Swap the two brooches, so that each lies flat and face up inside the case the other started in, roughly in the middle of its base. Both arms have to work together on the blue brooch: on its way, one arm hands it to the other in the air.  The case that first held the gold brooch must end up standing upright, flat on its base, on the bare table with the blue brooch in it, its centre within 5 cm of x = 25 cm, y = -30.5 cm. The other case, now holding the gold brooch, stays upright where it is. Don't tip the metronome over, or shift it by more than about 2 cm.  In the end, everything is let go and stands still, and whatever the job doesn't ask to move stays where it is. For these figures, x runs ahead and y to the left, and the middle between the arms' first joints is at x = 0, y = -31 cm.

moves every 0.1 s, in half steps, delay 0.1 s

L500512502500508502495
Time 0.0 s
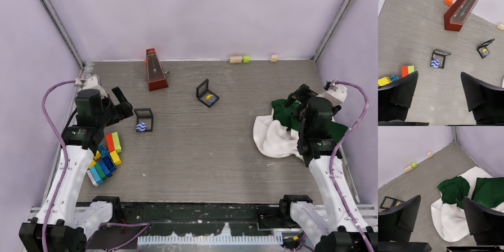C560 R588677375533528590586532459086 L430680371501551586594469517087

L501522506503518505495
L502540510504532509492
L500540516509542512492
L504538524516550514492
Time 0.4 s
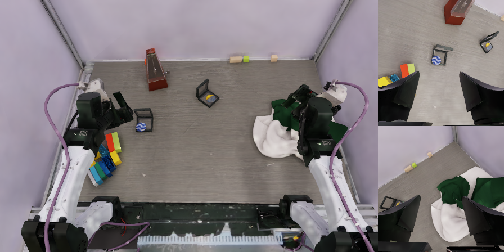C560 R588677375533528590586532459086 L429687370506554584595471513080

L509536529518558516492
L514538531521562517492
L512538532521564517492
L512536532523566517492
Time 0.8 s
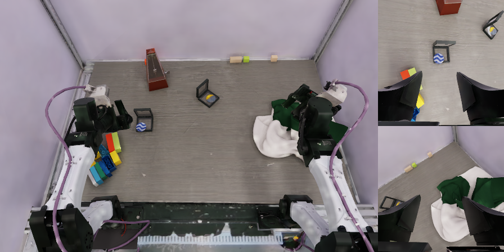C560 R588677375533528590586532459086 L429696371522555581596475491068

L512536530525566516492
L513536528525566516493
L514538523525566516500
L514538523525566516500
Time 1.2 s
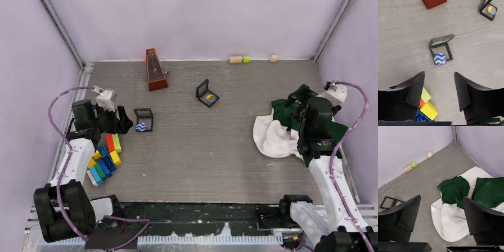C560 R588677375533528590586532459086 L429706374540554574592480465059

L512542522525566516500
L509538520524564514500
L507528521526560514500
L504508524526552512500
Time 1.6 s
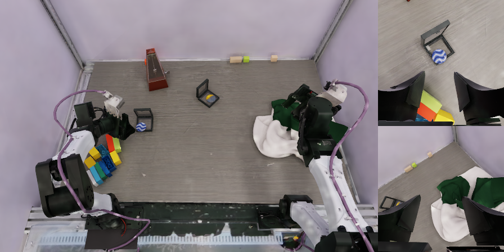C560 R588677375533528590586532459086 L431717375556555562580486441058

L505500521523544509500
L505492513517530504500
L506488507513520501500
L505484503510512498500
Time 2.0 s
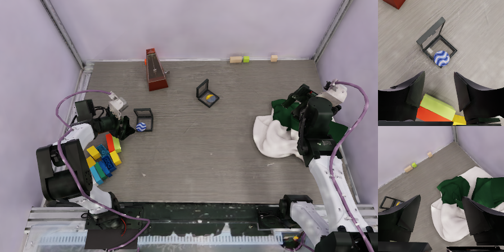C560 R588677375533528590586532459086 L431720377563554556569495427058

L503484503507510496500
L503484503505508495500
L503484503505506495500
L503486503505504495500
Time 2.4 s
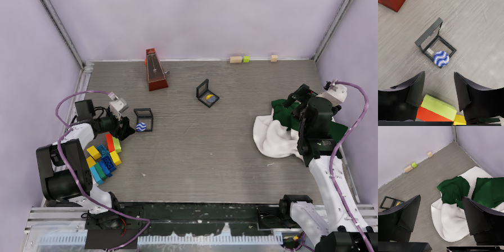C560 R588677375533528590586532459086 L431720377565553555566497425058

L502492501
L502496501
hold
hold
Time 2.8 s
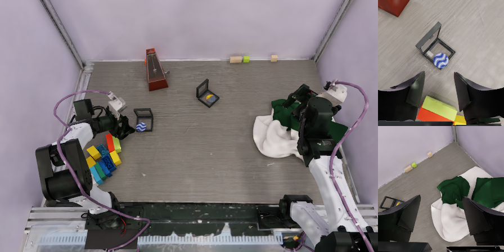C560 R588677375533528590586532459086 L431718378567551555565497424058

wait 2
L508510508
L520522514
L528532522
L535540524
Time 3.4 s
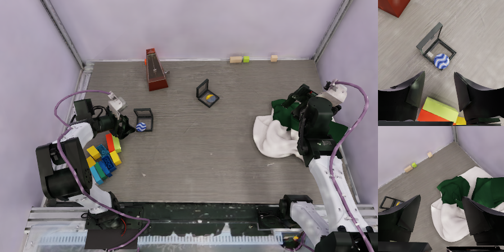C560 R588677375533528590586532459086 L432719379567550555565497424058

L527536516
L519536512497496503500
L515532511497494505500
L518534512497494505500
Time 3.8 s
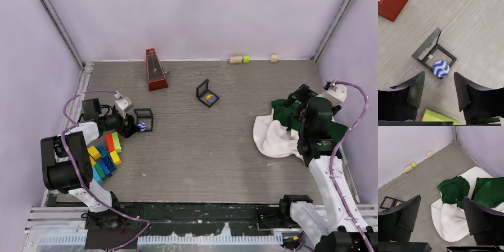C560 R588677375533528590586532459086 L436723382568549554563497423058

L517532508497494503500
L509532504497494503500
L504532499497494503500
L503532495497494503500
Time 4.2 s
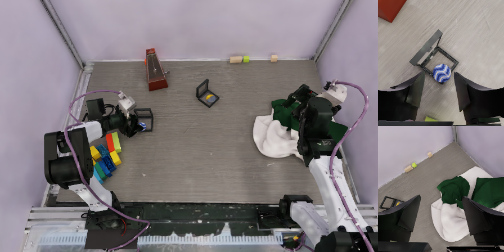C560 R588677375533528590586532459086 L438725384568549554563497423058

L504532493497494503500
L504530493497496503500
L504526493497496503500
L504524493
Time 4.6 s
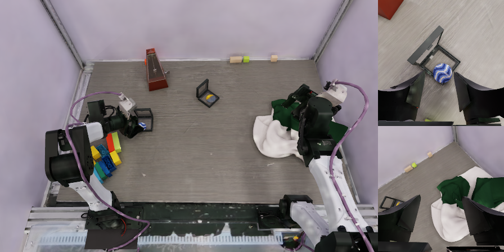C560 R588677375533528590586532459086 L438728384568549554564497423058

L504520493
L504520491
L504518491497496503500
L506518490497496503500
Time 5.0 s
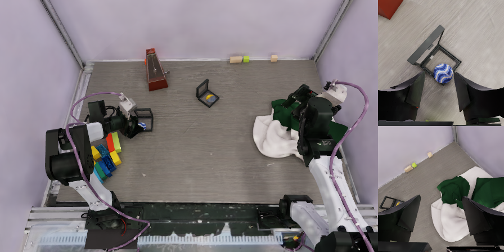C560 R588677375533528590586532459086 L438728385568549555564497423058

L506518490497496503500
L506518490497496503500
L504514493
L501508498
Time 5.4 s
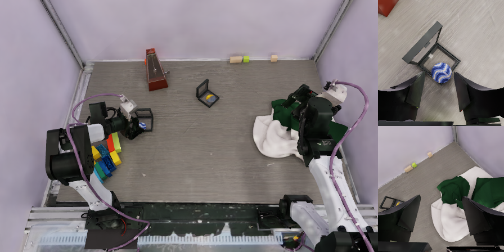C560 R588677375533528590586532459086 L438730383567550554564497423058

hold
hold
hold
hold
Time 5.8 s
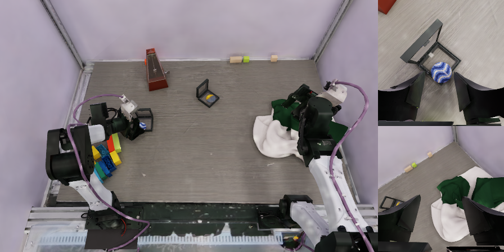C560 R588677375533528590586532459086 L438731383566551555565498424058

hold
L501502498
L501504498
L500506500
L500504500
L500504500500500500495
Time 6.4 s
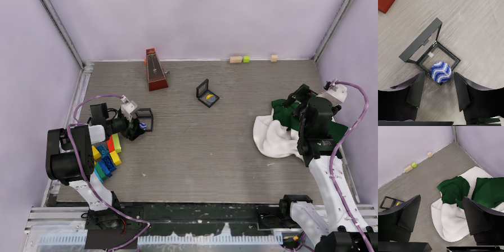C560 R588677375533528590586532459086 L438731383566551555565497424058

L500500500500500500495
L500500500500500500492
L500500502500500500492
L500500502500500500492
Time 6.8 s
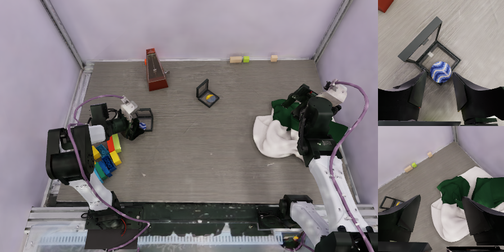C560 R588677375533528590586532459086 L438732383566551555565497424051

L500500502500500500492
L500500500500500500492
L500500500500500500492
L500500500500500500492
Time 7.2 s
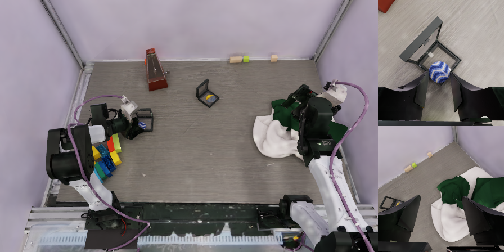C560 R588677375533528590586532459086 L438731383566551555565498424043

L500500500500500500495
L500500500500500500495
L500494500500500500506
L500486500
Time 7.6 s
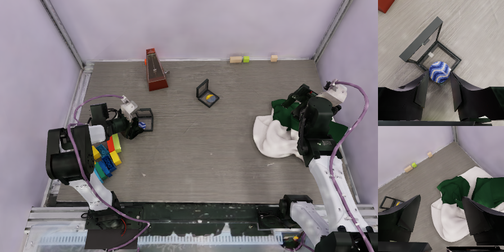C560 R588677375533528590586532459086 L438731383566551555565498424042

R489504499501492498500 L495464495
R477510500501482498500 L487444489
R458516498503468495500 L506422474500510500500
R446516497506456492500 L524404465504520499500
R434510500510448491495 L564412461506532500500
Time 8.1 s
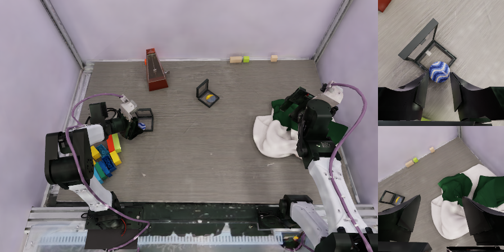C560 R585680374526530592589530465086 L439727381566553553565495424042

R428506502514444490495 L602430454504542499500
R426504502516442490492 L632448450501550498500
R426504502516440490492 L636452451501552498500
R426502500516440490492 L628446461503550497500
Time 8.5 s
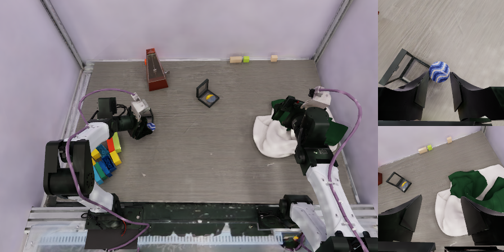C560 R576685373504529596595527488079 L453720374575553540549495413042

R424500501518440489492 L628440468507548496500
R421502499518438489492 L630440475507548494500
R421506499516438490492 L631450479503548495500
R423506497516438490492 L630458492499548496500
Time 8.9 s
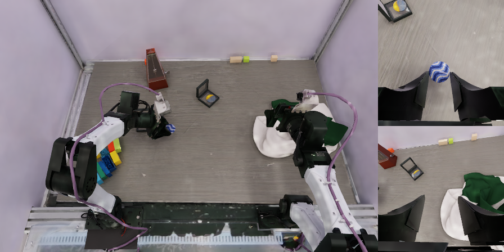C560 R566688372479526594596524515067 L475713370583552521526497404042

R424504494518438489492 L628462499500550498500
R424508493518438489494 L626462499500550498500
R423506491518438489500 L625460497499550496500
R423506491518438489500 L616462493497548497500
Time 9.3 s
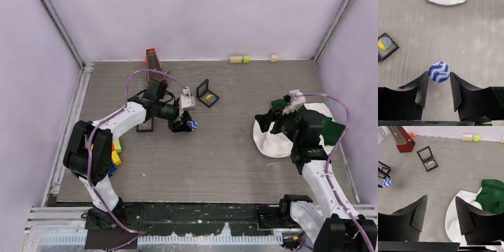C560 R557692372455525586589520541058 L496709372585552501503498400042

R423508489518438491500 L605464490497546497500
R418506488518436491500 L577470487495538497500
R418504488518436491500 L555474482495532497500
R420498487520436491500 L526480479493522498500
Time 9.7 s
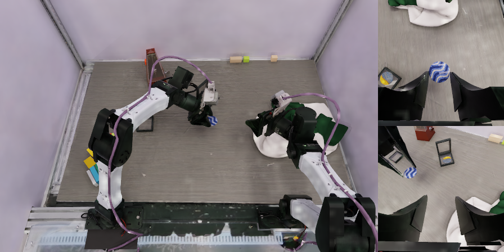C560 R547698371435527571576516563058 L514706374584552485483499401042

R423490491523436492500 L508482482495514497500
R424486493523436494500 L499484482495510497500
R425492490521436495500 L498484484497508497500
R429496487519440495500 L501482487499508494500
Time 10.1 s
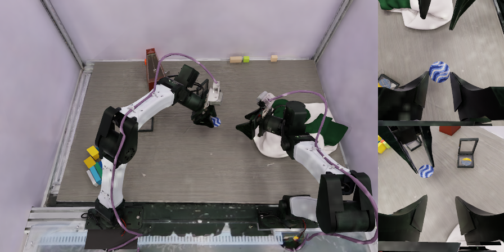C560 R537701370419527552556511582058 L516706372582553480479496402042

R432502482515442494500 L502480491500506494500
R444502481511452495500 L502480493500506494500
R454502481508458498500 L501484496
R472498480504472501500 L501488498
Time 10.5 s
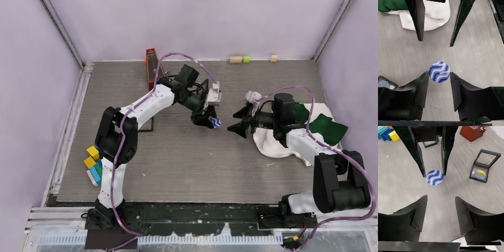C560 R528702370410528533535503594058 L516705371583552477476496403042

R483496482500480502500 L500494500
R488492485500486502500 L498496500
R488490486499488502500 L499496502
R489490488499490504500 L499496502
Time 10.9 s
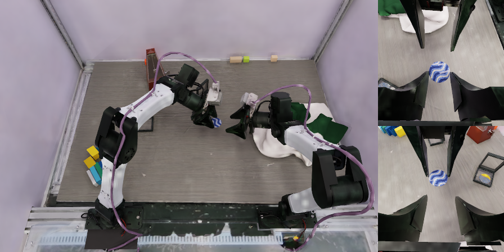C560 R527703369408529528529501596058 L516704371583551476475496403042

R489490488499490504500
R489492490499492504500
R492494494
R497498497
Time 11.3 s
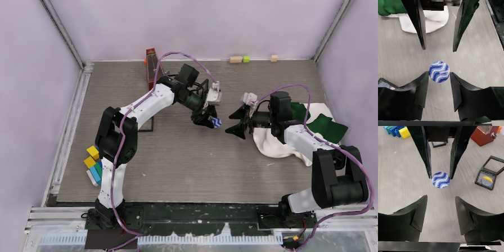C560 R526702368407527524526501597058 L516704371583551476475496403042

hold
hold
hold
hold
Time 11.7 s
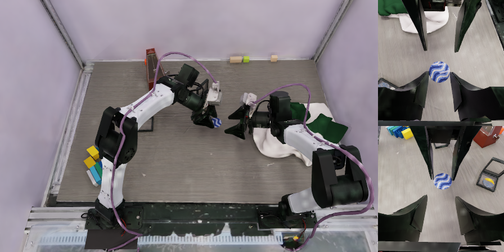C560 R525702367406527523524502597058 L516704371583551476475496403042

R487506507
R474510511500500498500
R467510515500498498500
R476504519
R483496523506506499500
R487494522506508500500
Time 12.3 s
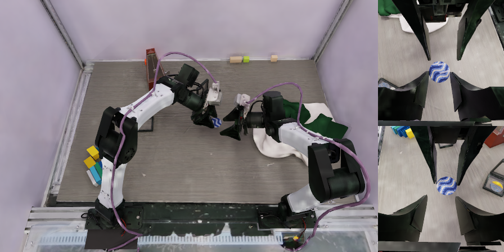C560 R521704367406528518520505598058 L516704371583551476475496403042

R483496521506508500500
R483498521504508499500
R483498523504508499500
R483498523504508499500
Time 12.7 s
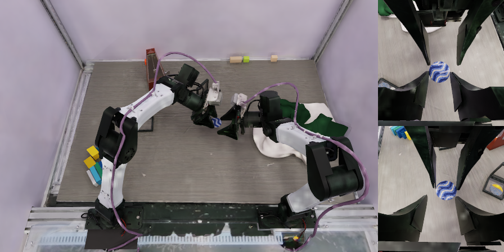C560 R518705367405527518520504598058 L516704371583551476475496403042

R487494522506508499500
R491494521506508499500
R496492517506506500500
R498492517504506501500
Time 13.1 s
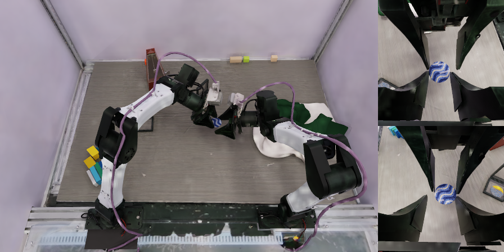C560 R516705368406528518520504598058 L516704371583551476475496403042

R500494515504506501500
R500494515504506501500
R499494513504506501500
R501496510
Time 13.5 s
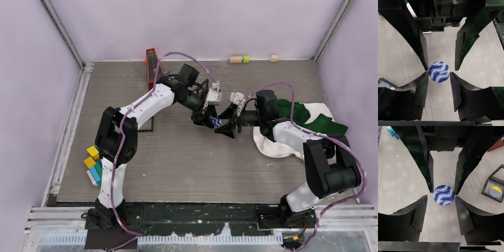C560 R516705369406527520521503598058 L516704371583551476475496403042

R501500506
R500502502
hold
R500504498
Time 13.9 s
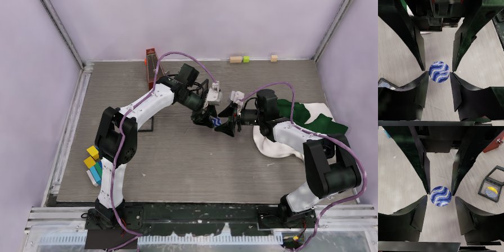C560 R516704371406527522523501597058 L516704371583551476475496403042

R499504496
R499504496
R501502496
R501502498
R501502498
hold
R501502498
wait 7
R501502498500500498495
R501502498500500498495
R501502498500500498492
R500500500500500500492
